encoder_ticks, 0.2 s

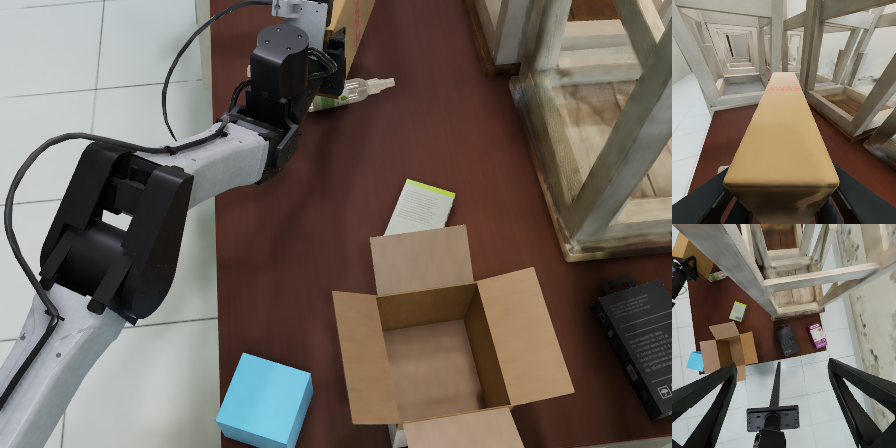R joints -14 78 99 -84 -6 -12, 278 -360 496, 48 0 -88, -1 -100 0, 98. L joints -24 172 132 29 -8 -5, 691 33 185, 95 -26 -19, -26 -97 5, 46. Camera 0 -4 850, 51 2 -86, 1 -100 -1
1893,2932,3179,1094,1979,1915,98,1774,4003,3552,2376,1955,1996,46

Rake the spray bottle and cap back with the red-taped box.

1893,2932,3179,1094,1979,1915,98,1780,4021,3579,2346,1975,2016,0
